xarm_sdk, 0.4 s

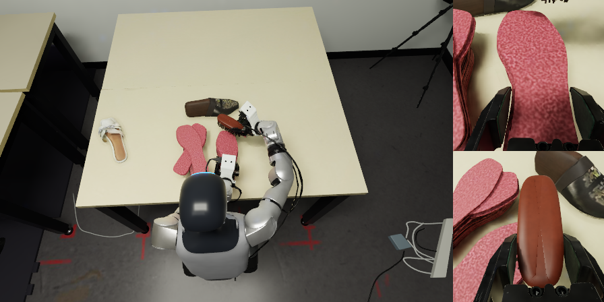R 433 -96 137, 48 70 -52, 80 -60 -7, 43. L 296 -60 80, 87 -12 -47, -17 -98 -7, 59. Camera -139 -43 1031, 46 -1 -89, -5 -100 -1
right.set_servo_cartesian([433.1, -96.2, 136.6, -172.4, -58.0, 46.7])
right.set_gripper_position(444)
left.set_servo_cartesian([296.3, -60.3, 79.9, -171.5, -61.4, -17.3])
left.set_gripper_position(609)

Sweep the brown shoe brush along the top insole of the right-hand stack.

right.set_servo_cartesian([429.9, -98.4, 140.1, -173.4, -58.4, 48.6])
right.set_gripper_position(0)
left.set_servo_cartesian([296.3, -60.2, 79.8, -171.5, -61.5, -17.4])
left.set_gripper_position(464)
